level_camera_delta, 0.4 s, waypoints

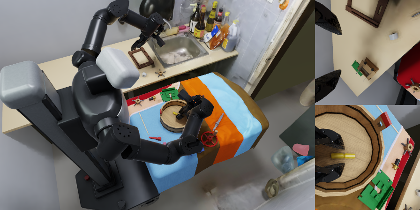R 135 1113 698, -43 87 25, 51 1 86, 38. L -173 918 1120, -65 75 -11, -35 -43 -83, 92. Camera 1146, 0 82 57, 100 0 0

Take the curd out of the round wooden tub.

R500500500500500500492 L500500500500500500500
